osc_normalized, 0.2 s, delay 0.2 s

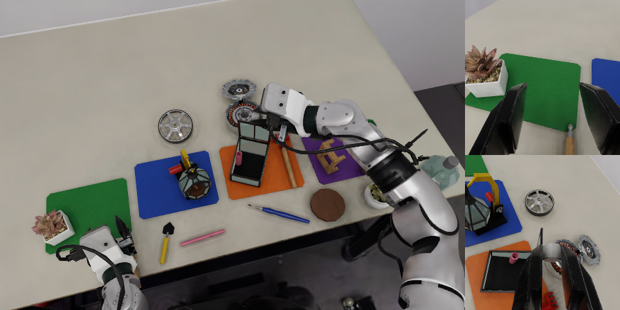R 429 -64 181, 53 71 -46, 85 -41 34, 17. L 304 263 83, 91 29 -31, 30 -95 -2, 48. Camera 68 60 712, 47 -10 -88, -20 -98 0

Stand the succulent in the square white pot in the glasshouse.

[0.000, 0.000, 0.000, 0.000, 0.000, 0.000, 0.64, 0.001, 0.114, -0.001, -0.005, 0.006, 0.028, -0.29]
